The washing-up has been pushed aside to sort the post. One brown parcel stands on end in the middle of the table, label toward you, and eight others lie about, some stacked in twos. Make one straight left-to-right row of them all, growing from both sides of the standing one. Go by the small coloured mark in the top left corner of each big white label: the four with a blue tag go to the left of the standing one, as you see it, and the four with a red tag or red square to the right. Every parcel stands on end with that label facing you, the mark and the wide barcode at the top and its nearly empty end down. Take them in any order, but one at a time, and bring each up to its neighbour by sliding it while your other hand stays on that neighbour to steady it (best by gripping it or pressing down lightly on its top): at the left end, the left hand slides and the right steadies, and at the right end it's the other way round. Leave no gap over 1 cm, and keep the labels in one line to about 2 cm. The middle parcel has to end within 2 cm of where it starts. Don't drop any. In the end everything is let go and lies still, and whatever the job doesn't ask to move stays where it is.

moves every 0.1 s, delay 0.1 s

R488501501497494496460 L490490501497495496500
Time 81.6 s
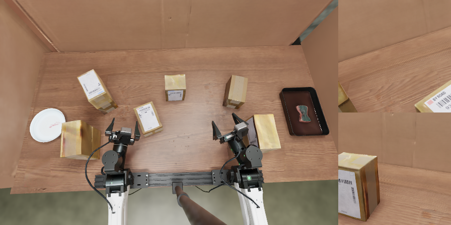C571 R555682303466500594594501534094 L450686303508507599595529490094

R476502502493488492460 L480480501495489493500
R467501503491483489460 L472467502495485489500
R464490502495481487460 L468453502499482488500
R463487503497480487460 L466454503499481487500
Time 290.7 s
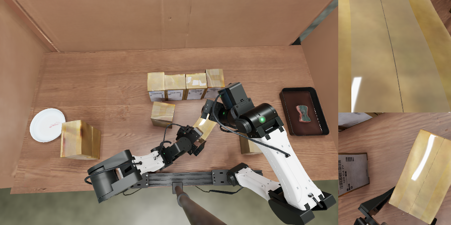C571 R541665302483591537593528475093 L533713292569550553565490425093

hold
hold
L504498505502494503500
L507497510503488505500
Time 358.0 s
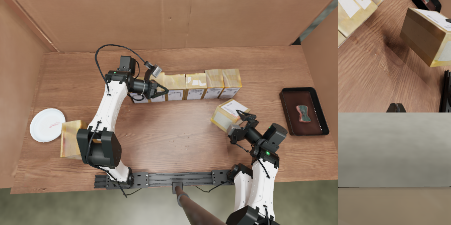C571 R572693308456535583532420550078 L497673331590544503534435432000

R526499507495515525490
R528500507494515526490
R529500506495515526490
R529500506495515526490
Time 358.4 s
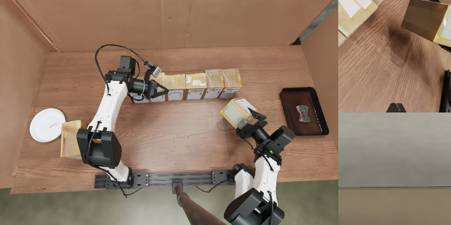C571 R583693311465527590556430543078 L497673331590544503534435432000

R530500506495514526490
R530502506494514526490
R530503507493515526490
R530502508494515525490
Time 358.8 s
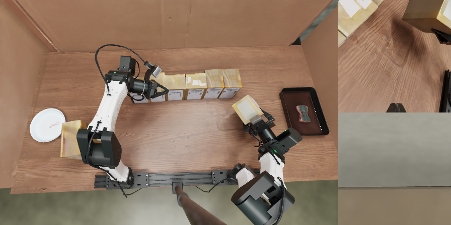C571 R593695313473523594577446535078 L497673331590544503534435432000

R532502509494515525490
R533504509493516525490
R535503511493517524490
R537502513495518522490
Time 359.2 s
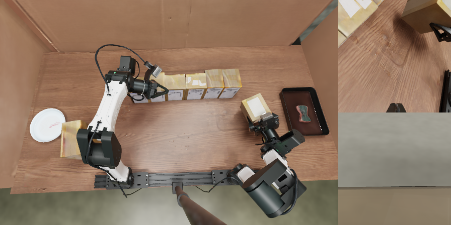C571 R601698315481523595592470526078 L497673331590544503534435432000

R538504513495518521490
R537511511494518522490
R535513510495518520490
R528508509497514514490
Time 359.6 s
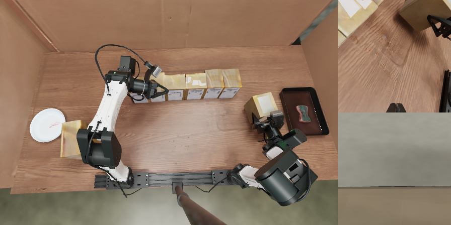C571 R610703317490525596599491513078 L497673331590544503534435432000

R522509507498511510490
R518508506499508506490
R515510505499507504490
R512509504499505502490
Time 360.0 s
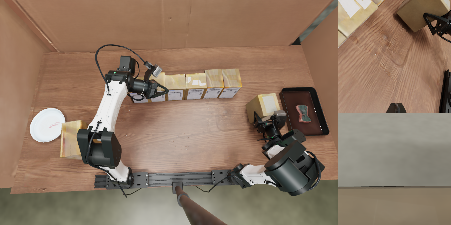C571 R613707318494525597600499506078 L497673331590544503534435432000

R510509503499504501490
R508509502499504501490
R508506502499504501490
R507507501498504501490
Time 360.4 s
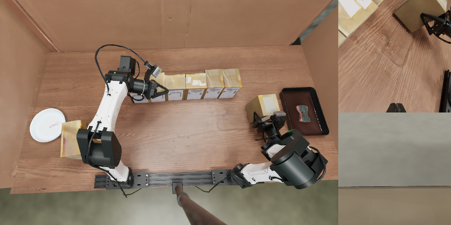C571 R614710318495525597600500505078 L497673331590544503534435432000

R506508501498503500490
R506508501499503500490
R506506501499503500490
R505504500499503500490
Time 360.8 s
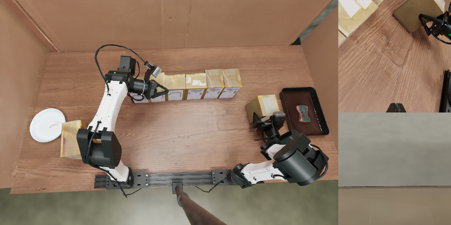C571 R614711319495525597600501505078 L497673331590544503534435432000

R505502500499503500490
R505502500499503500490
R505502500499503500490
R505502500498503500490
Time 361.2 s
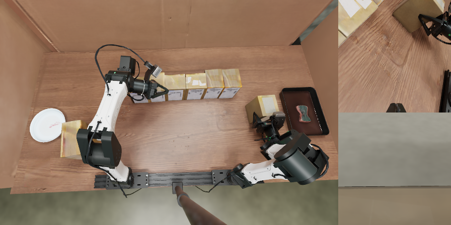C571 R615711319495525597600500505078 L497673331590544503534435432000

R504502500499503500490
R503501500
R503500500
R501501500
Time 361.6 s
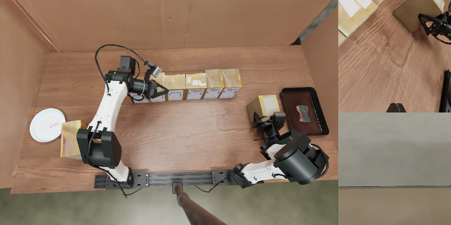C571 R616712319498526597600500502078 L497673331590544503534435432000

hold
hold
hold
R499503500
R499506500
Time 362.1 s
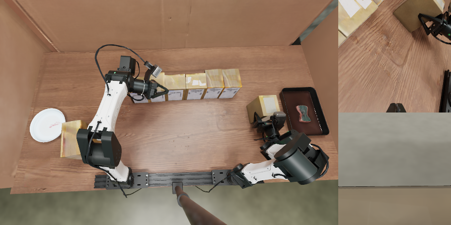C571 R616712319498526597600500502078 L497673331590544503534435432000

R499505500
R498505500
R498505499498500501517
R498505499498500501517
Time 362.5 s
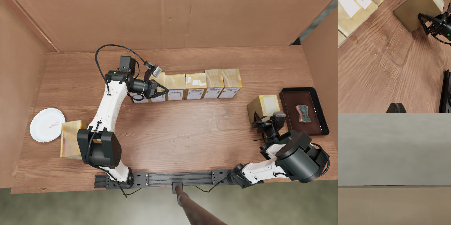C571 R616712319498525597600500502083 L497673331590544503534435432000

R498505499499500501511
R499503500
R499503500
hold
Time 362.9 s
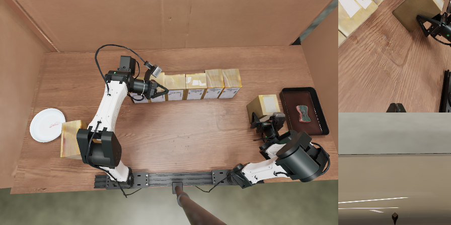C571 R616713319498526597600501502093 L497673331590544503534435432000

R505490500497500497500
R511479500495500494500
R514470499495500490500
R516467498496499486500
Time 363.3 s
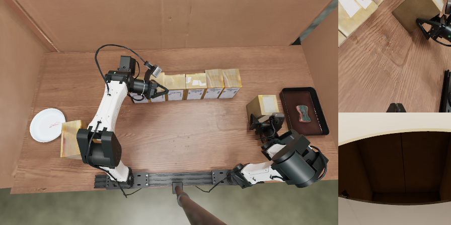C571 R615713317496536593600507501093 L497673331590544503534435432000

R511475493492499489500
R510478491490499489500
R512475497488499487500
R513474501487498487500
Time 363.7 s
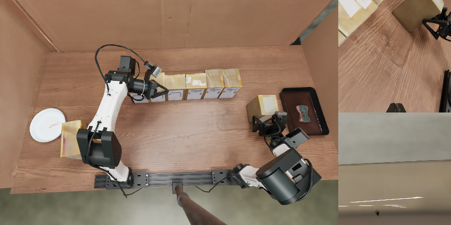C571 R614711311495552585600509500093 L497673331590544503534435432000

R513475506485498487500
R510476509483497488500
R509478511482498489500
R511479512482498489500
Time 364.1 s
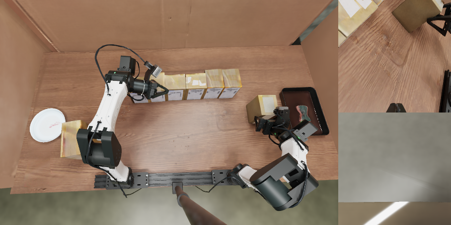C571 R614708311495570571600507501093 L497673331590544503534435432000

R511483513481499490500
R510487513480499491500
R509492517480500492500
R510495521480501493500
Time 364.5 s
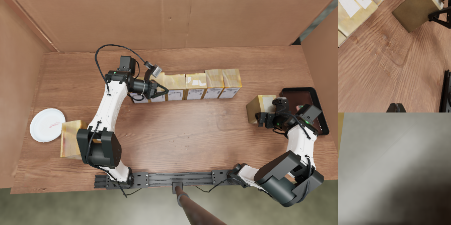C571 R614705314496586551600503504093 L497673331590544503534435432000

R509498523481502494500
R509498522483502494500
R508496519487502495500
R507497516493502495500
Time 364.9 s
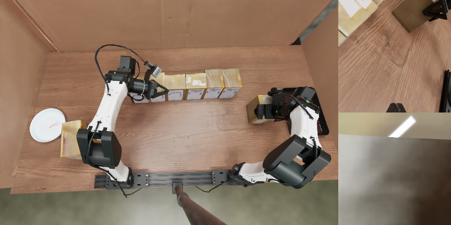C571 R615707319497595530600502504093 L497673331590544503534435432000

R506498514497502496500
R503499512498501497500
R503499513
R502499512500500498500
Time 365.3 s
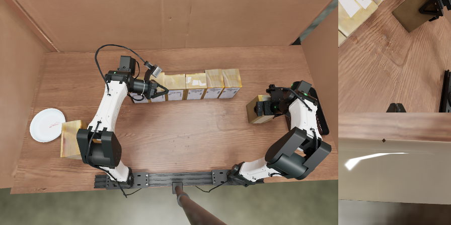C571 R616709321499597526600500503093 L497673331590544503534435432000

R502499512500500498500
R503497512
R503495511
R502495510
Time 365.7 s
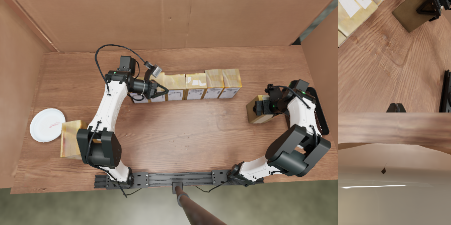C571 R616711322499597524600500502093 L497673331590544503534435432000

R502494509
R502494509
R502494509
R502495508
R501496505
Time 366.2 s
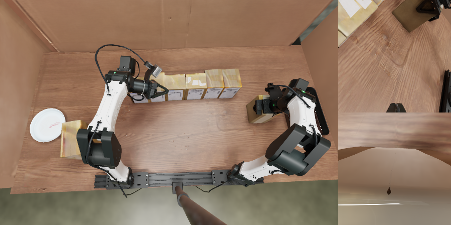C571 R616710323500597525600499503093 L497673331590544503534435432000

R501497503
R501498502
hold
hold
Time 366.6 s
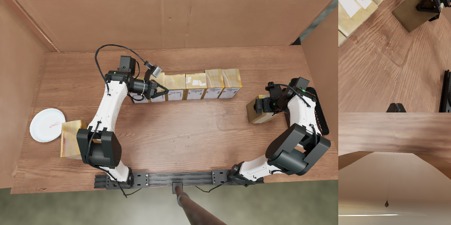C571 R616709324501597525600498503093 L497673331590544503534435432000

hold
hold
R500500500500500500475 L513500504504501504500
R500500500500500500475 L526501509508503507500
R500494500500500500486 L537501512511503510500
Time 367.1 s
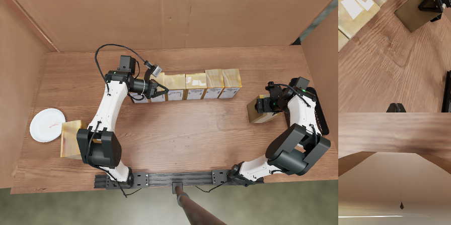C571 R616709324501597525600498503079 L499673332589546505535439430000

R500487500500500501490 L543500513513504512500
R500481500500500501490 L542500516513502513500
R500479500501500500490 L540504518513500513500
R501474505501506501490 L540508519513499513500
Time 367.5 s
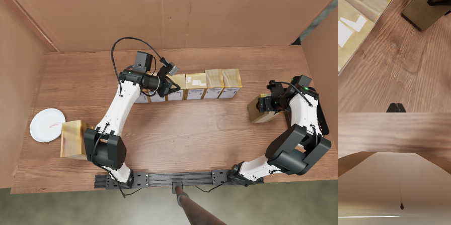C571 R616705324501597524600499502079 L513672334584554507536455419000

R501469509501513501490 L540509519513499513500
R503471516502520501490 L540508520514498513500
R502480518501524502490 L541508520514498512500
R502489516500527503490 L541508520515497511500
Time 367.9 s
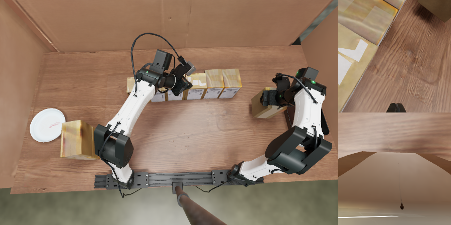C571 R617696329504596526599499488079 L526673337577562514539471413000

R502492515500529503490 L541508519515497511500
R502492515500529503490 L541508518515496511500
R503491515500530503490 L542507519516496510500
R503493516500530503490 L542506519517495510500
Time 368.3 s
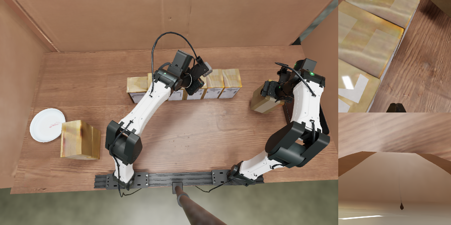C571 R618694335508597525593502462079 L539675341571566524541489409000

R503493516500530502490 L542506519518495510500
R503495515500530502490 L542505518519494510500
R504495515500530501490 L542504518520494509500
R504497514499530501490 L541506517520494509500
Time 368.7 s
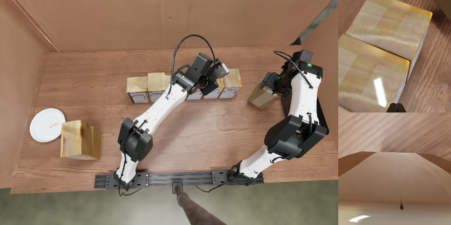C571 R618692342512597522578504438078 L553676344565566537543508410000

R504497514499530500490 L540507516520494509500
R503499513499531500490 L534512516517495508500
R502500513500531499490 L528515516514495507500
R501502512500531499490 L517512513509496505500
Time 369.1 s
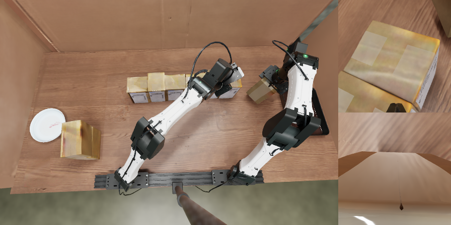C571 R618692347517597516558504418078 L564679346560564549545524414000

R500503512500530499490 L509506510507497503500
R499506511499530498490 L507500506505499501500
R497508512499530498490 L507498504504499501500
R493512512498530498490 L507499502503500501500
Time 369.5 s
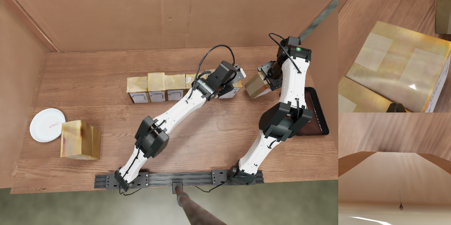C571 R616694352520597509533502406078 L565681348557563552546527416000

R490515512498528497490 L507499502503500501500
R494512508498522497490 L507502501
R495511504498517497490 L505505500
R498509502499513497490 L503504500
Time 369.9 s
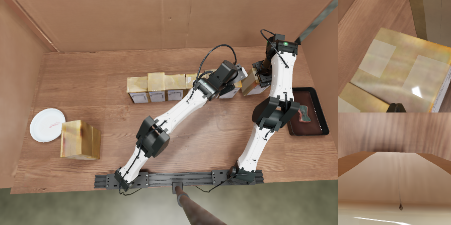C571 R612700357522598502512499401078 L567680349557562553546530416000

R498508500498510497490
R499509498498507497490
R501509498498504497490
R503510496498502498490
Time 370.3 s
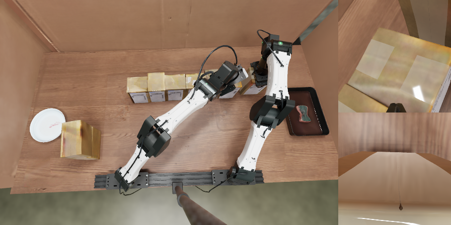C571 R610702358523597501504500400078 L567681349557562554546530416000

R503511493497501498490
R502511492496501499490
R502507492497501498490
R503505493
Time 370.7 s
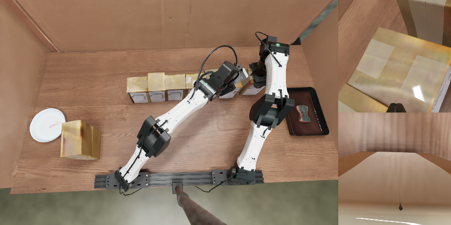C571 R611706359523597500503499400078 L567681349557562554546530416000

R502503492
R502498492
R502496493
R503496493
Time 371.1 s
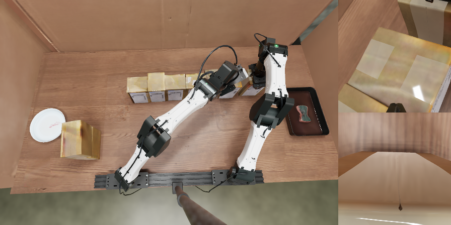C571 R611708358523597499503498400078 L567681349557562554546530416000

R502495493
R502494494
R502492495
R502491497
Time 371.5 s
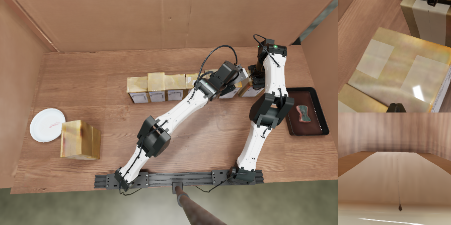C571 R611709357524597497503496400078 L567681349557562554546530416000

R501491498
R501493500
R500496499
hold
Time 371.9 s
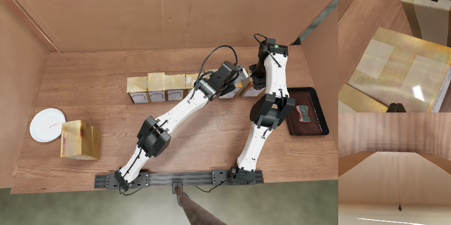C571 R611707357525597498503497400078 L567681349557562554546530416000

hold
hold
hold
R500504500 L506505506
R500508500 L512510511
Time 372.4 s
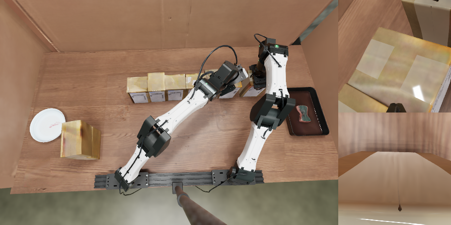C571 R611707356525597498503497400078 L567680349557562554546530416000

R500507501 L516516514
R500503501 L515519514
R500500502501500500517 L513516512
R500500502501500500516 L511511510
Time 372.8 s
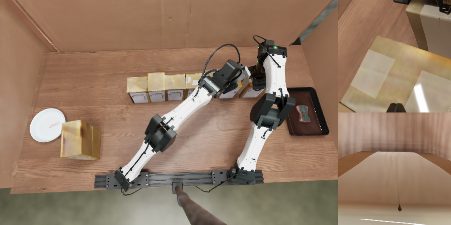C571 R611709356525597497503496400083 L573686354556563553546530416000

R511495505503500500511 L506511506
R522492508504500500500 L503513503
R528489508503500500500 L501511501
R533491505 L497514498
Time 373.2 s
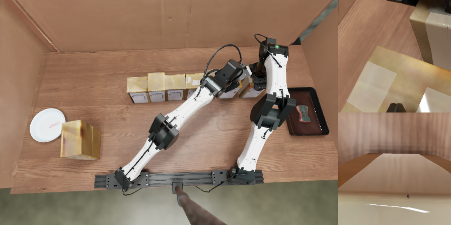C571 R614703358526597502503502400093 L575688356557561554546530417000

R533504502500499500500 L498509498
R531514501 L498506498
R530514500499498500500 L498504498
R530512501500498500500 L498504498
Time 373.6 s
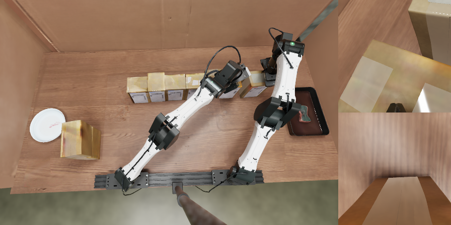C571 R623698358528596506502506400093 L575690356557562554546530416000

R531510500501498499500 L498502498
R531507499501498499500 L499496499
R530505500505495503500 L499492500
R527503500507493507500 L499492500
